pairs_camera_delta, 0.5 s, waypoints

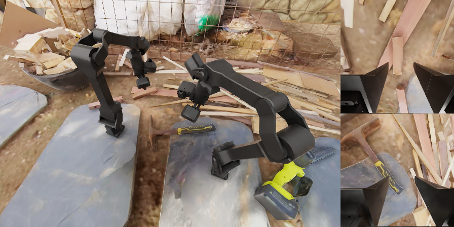R 105 -29 676, -7 37 93, 49 -80 36, 56. L -143 -157 857, 10 59 80, 28 76 -59, 55. Camera 690, 2 -60 -80

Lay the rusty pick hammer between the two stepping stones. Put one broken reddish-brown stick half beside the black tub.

R: position x=-89 y=+69 z=+29 rotation rx=-14.1 ry=-9.0 rz=-29.8 grip=+1 | L: position x=+0 y=-1 z=+0 rotation rx=+0.1 ry=+0.0 rz=+0.0 grip=+1
